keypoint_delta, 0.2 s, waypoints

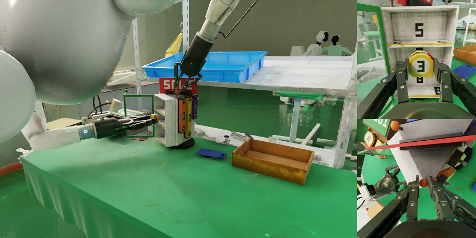R -5 168 974, -42 86 30, 88 46 -8, 16. L -110 292 991, 91 -6 42, 42 0 -91, 43. Camera 422, 0 28 96, 100 0 0

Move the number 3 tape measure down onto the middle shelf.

R500500500504502499496498500 L502502500494497511505497488
